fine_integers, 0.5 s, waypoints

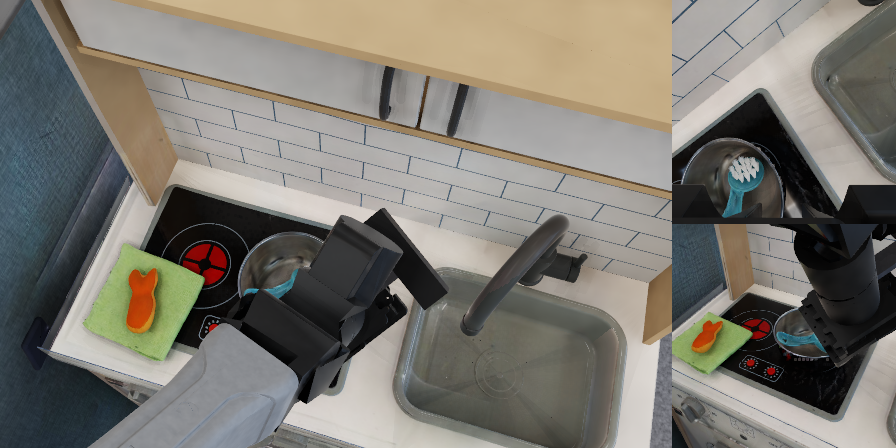R 357 -85 124, 51 -6 -86, -53 -81 -26, 35. Camera 159 -163 823, 40 12 -91, 29 -96 0
35652,-8455,12437,-27814,9188,-7950,3521

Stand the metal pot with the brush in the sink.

36540,-8560,9713,-27843,9208,-7896,3602
